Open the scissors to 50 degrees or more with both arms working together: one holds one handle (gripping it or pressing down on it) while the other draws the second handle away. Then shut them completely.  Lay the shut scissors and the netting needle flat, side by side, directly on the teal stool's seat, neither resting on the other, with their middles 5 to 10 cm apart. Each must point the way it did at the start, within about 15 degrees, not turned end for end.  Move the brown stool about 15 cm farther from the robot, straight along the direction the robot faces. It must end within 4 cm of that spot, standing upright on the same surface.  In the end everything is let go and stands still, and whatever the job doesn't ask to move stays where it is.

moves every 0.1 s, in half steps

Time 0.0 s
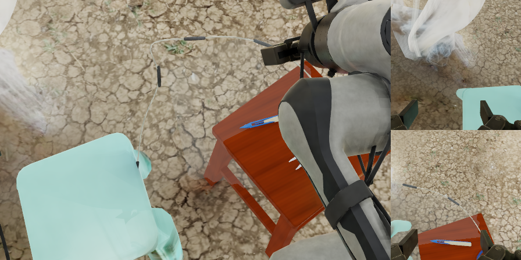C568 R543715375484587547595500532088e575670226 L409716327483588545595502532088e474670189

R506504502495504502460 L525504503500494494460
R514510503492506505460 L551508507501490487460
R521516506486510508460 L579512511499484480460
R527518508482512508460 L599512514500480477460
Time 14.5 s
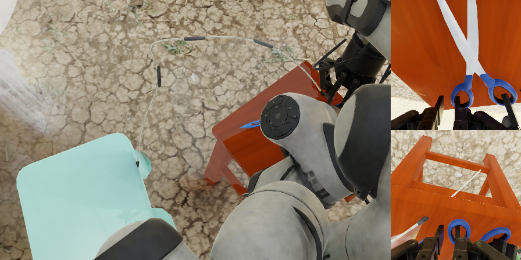C568 R570775372472588462579499439019e565644302 L583774354556580520464502593019e497658262

R496498500 L503504503
R496498500500500500481 L503502503500500500481
R496498500500500500481 L503500503500500500481
R496498500500500500483 L505500504500500500483
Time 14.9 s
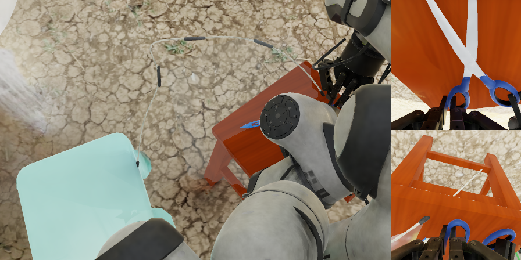C568 R569775372472588462579500439008e565644302 L583775354556581520464502593008e497658262

R500498500501500498493 L503500503500500500492
R503498499501500498493 L506500502500500500493
R504498500501500498493 L506500500500500500493
R504498500 L504500500
R504498500 L504500500
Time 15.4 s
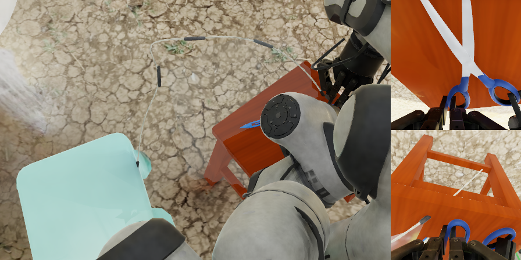C568 R569775372472588462580500439008e565644302 L583775355556581520464502593008e497658262

R504498500
R503498499
R503488499 L503490499
R503480499 L503482499
R503468499 L503470499
R503456499 L501458498
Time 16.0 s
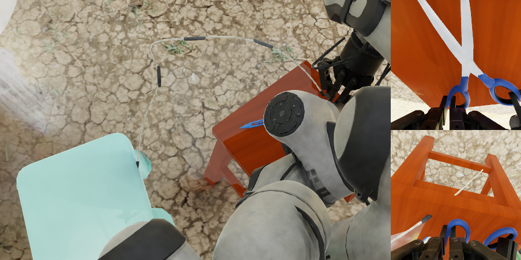C568 R569774372472588463580500440007e565644302 L584774355555581520464501593008e497658262

R501456498498494499493 L500458496
R497460497496488499493 L498460493
R484468496494476498493 L496468488
R473476498494462498493 L494476487
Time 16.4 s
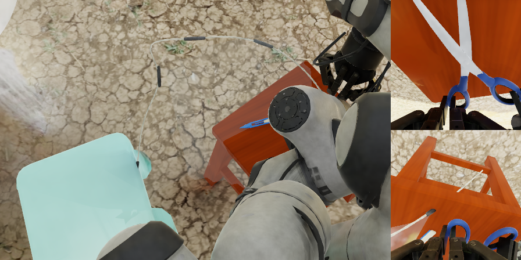C568 R569770373474589463583501444007e565643300 L585771356554581521464501593008e497658261

R465480497496452499493 L492480486
R460484498494446498493 L490484488
R461486496494446500493 L490484486
R462488494492446499493 L490486486
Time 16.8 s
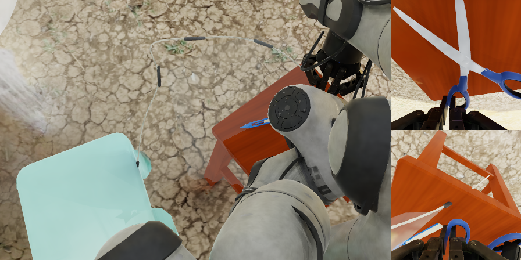C568 R564769374485590459594500466007e563643300 L585770356555581521464500593008e496657261

R472490494492460499493 L490486486
R475492493492464499493 L490490486
R481494495492466499493 L494492487
R484494498494464500493 L497494490
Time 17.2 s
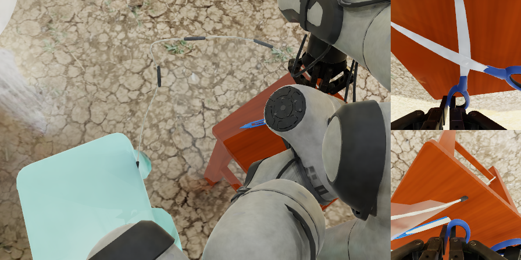C568 R559769372492589455598500482007e561643301 L584769355555581520464502593007e494656261

R491496501494472498493 L498496493
R492496503496474499493 L500498496
R494498504496472499493
R492498505496468499493
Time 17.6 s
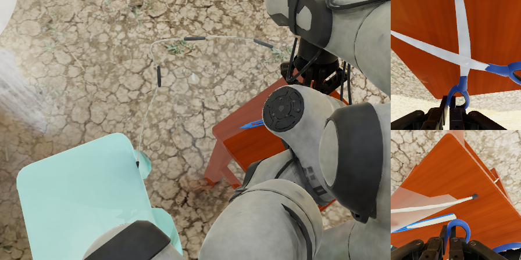C568 R557768371496589454600500493007e561643301 L584769354556581520464502593007e494656261

R492498505497468497493
R495498507497476497493
R501498509499484497493
R505498510499490497493
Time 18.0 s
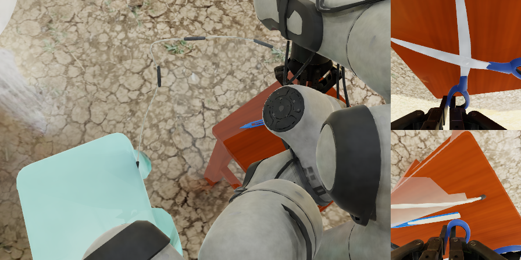C568 R555768371501588453600500502007e560643301 L584768354556581520464502593007e494655261

R506498511499492497493
R506498511499492497493
R506498511499492497493
R506498511499492497493
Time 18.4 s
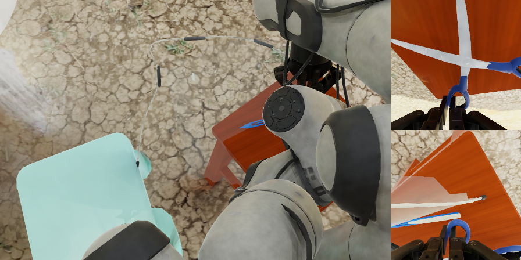C568 R555768370501588453600500503007e560643301 L584768354556581520464502593007e494655261

R506498511
R508498512
R508500512
R508500512 L499504502
R508500512 L499504502
R514500514499508497493 L499504502
R522500515499518497493 L499504502
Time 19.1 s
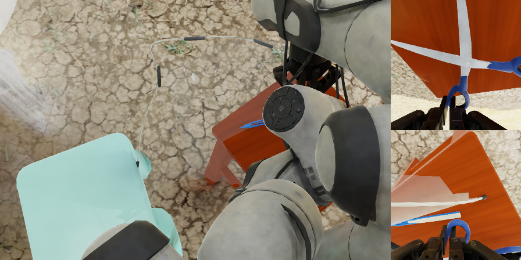C568 R555768371502588453600500504007e560643301 L584768354556580520465502594007e493655261

R532500517499534497493 L499504502
R542500518498548499493 L499504502
R545502517499556502493 L497506503
R545502517499560502493 L496506505
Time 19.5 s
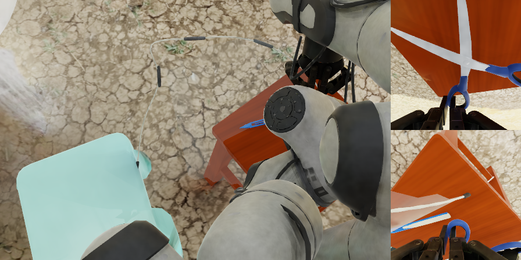C568 R560768371495588453599498486008e561643301 L585768354557580519465502594007e493655261

R544502515499560502493 L495506507
R543502512499562502493 L493506508
R541502509500562500493 L493508508
R540504507502562501493 L492508510
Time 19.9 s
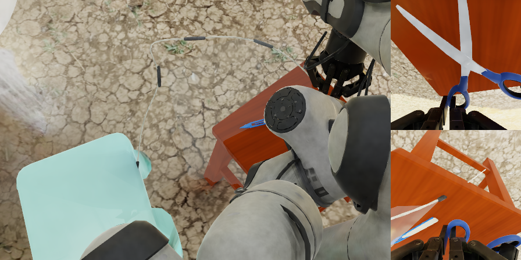C568 R566768371483588456592498460008e563643301 L585767353557580519465502594008e493655261

R540504502502562501493 L490508509
R539504498504564501493 L490510509
R538504495504564501493 L490510509
R535502492506562500493 L490510509
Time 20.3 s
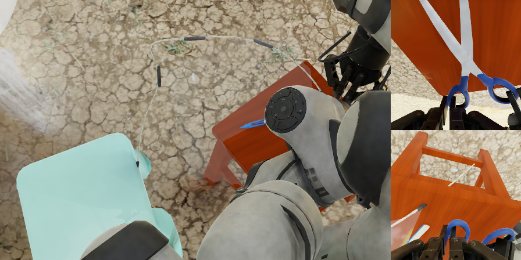C568 R572768370472587459578496437008e565643300 L585767353557580519466502594008e493655261

R526500495508550501493 L490510509
R521500495511544500493 L488510510
R516500498511540500493 L487510512
R516498498511540500493 L486510514
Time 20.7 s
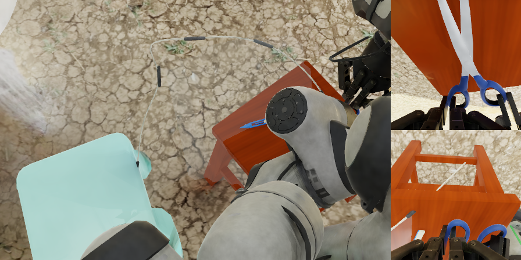C568 R575768368466587464566495425008e567643296 L586767353557580519466502594008e493655261

R514500497511538500493 L486510514
R514500497511538500493 L486510514
R512500496511540500493 L486510514
R511500498510536502493 L486510514
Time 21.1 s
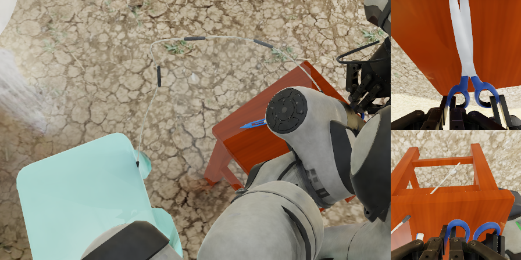C568 R577768367463587469558495418008e567643293 L586767353557580519466502594008e493655261

R506500500510528502493 L486510514
R503500503508522501493 L486510514
R500500506508518501493 L485510516
R500500506508516501493 L485510516
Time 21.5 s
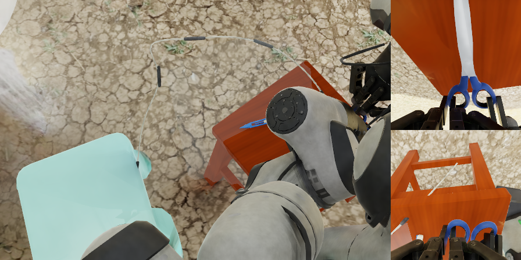C568 R578768366461587471553496415008e568642291 L586767353557580519466502594008e493655261

R500500506508516501493 L485510516
R500500506508516501493 L485510516
R500500506508516501493 L485510516
R499500508508516501493 L485510516
R500500504508520501493 L485510516
R503500503508524501493 L485510516
R504500501508526501493 L485510516
R504500500508528501493 L485510516
R504500501508526501493 L485510516
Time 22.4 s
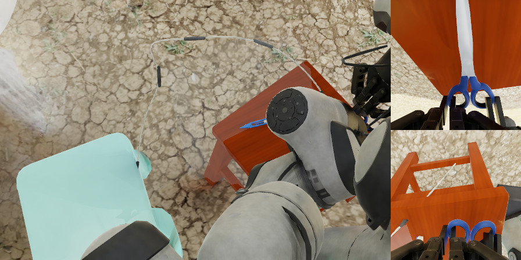C568 R579768366460588473549495413008e568642290 L586767352557580519466502594008e493655261

R503498503508522501493 L484508515
R501498503508520501493 L483508517
R500498504508518501493 L482508519
R500498504508516501493 L482508519
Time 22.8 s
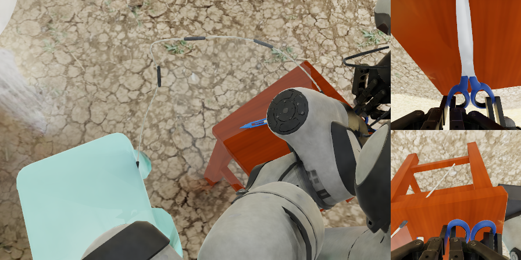C568 R579768365460588474547495412007e568642289 L586767352557580518466502594008e493655261

R500498504508516501493 L482508519
R500498504508516501493 L482508519
R500498504508516501493 L482508519
R500498504508516501514 L482508519
R500498504508516501510 L482508519
R500498504508516501510 L482508519
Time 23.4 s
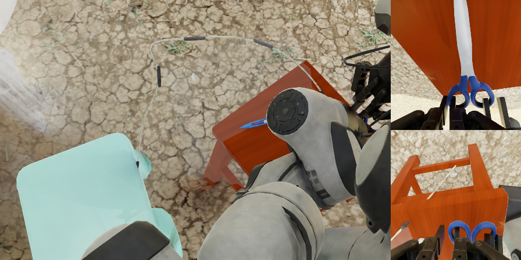C568 R580768366460588475547496412018e568642289 L586768352557580518466503594008e493655261

R496498499506516502500 L484508520
R496498499506514502500 L481508521500494500493
R496498499506514502500 L481508521500494500493
R496496499506512502500 L484506520
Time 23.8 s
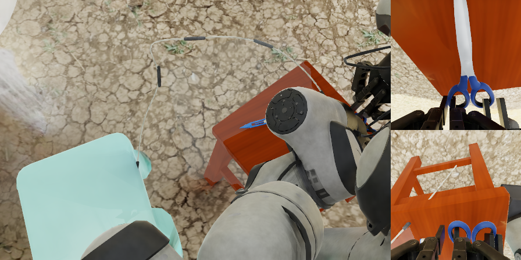C568 R579768366459588477544497410017e568642288 L586768352557580518466503594008e493655261

R499496497504508501500 L487506517
R500498496503506503500 L487506517
R498498495501506503500 L487506517
R498488493 L488506515
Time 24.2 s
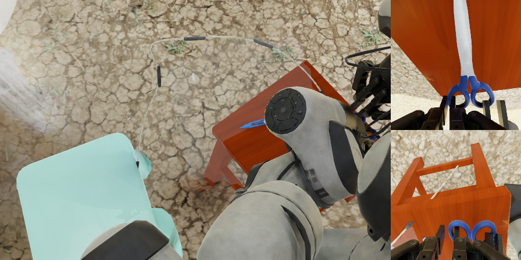C568 R579768367458589480542499409017e568642286 L585768353557580519465503594007e493655261

R499478491 L488506515
R505454493 L491504514
R509434493 L492504514
R519432496498490506500 L488494508
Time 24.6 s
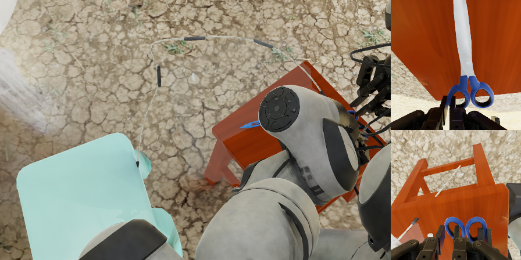C568 R580765368457589483539501408017e568642283 L582769354556581519463503593007e493655261

R526436499498480510500 L488484498
R527454502499468513500 L468474488
R526468504500460517500 L446462479
R520482503496460516500 L439456475
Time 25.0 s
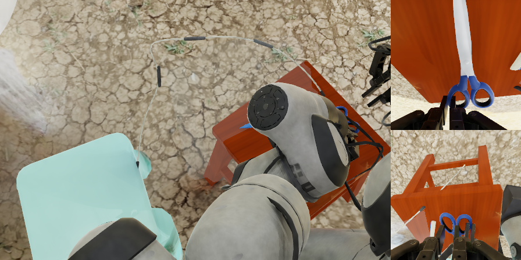C568 R584755369454587484548509413017e569643282 L576768357555581521461502592007e489653262

R519492507495458518500 L427454466501504498493
R516496515495456518500 L422456462501502498493
R511498517495460518500 L430462460
R509496523497460520540 L428468460500502500493
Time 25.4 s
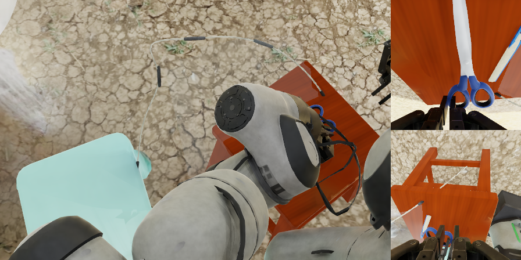C568 R588753369452585479560514421017e569643288 L565764355555581522459502591007e479648261

R505492527499460525540 L425470461
R502492529499462525540 L434472464500502500493
R501494532499462525539 L433474464499498497493
R499496536501462526526 L430474465
